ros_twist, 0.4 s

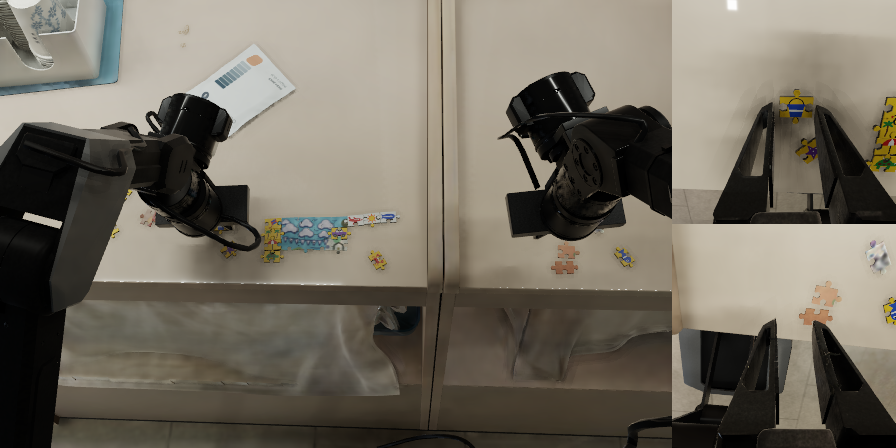R 404 -148 72, 20 3 -98, 14 -99 0, 18. L 429 238 14, 20 1 -98, 7 -100 0, 22. Camera 18 -7 862, 44 11 -89, 7 -99 -8

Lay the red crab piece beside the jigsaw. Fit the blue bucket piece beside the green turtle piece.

right_twist: {linear: {x: -0.001, y: 0.000, z: 0.002}, angular: {x: 0.00, y: 0.00, z: -0.02}}
right_gripper: {position: 0.018}
left_twist: {linear: {x: 0.003, y: -0.001, z: -0.009}, angular: {x: 0.00, y: 0.00, z: 0.00}}
left_gripper: {position: 0.022}
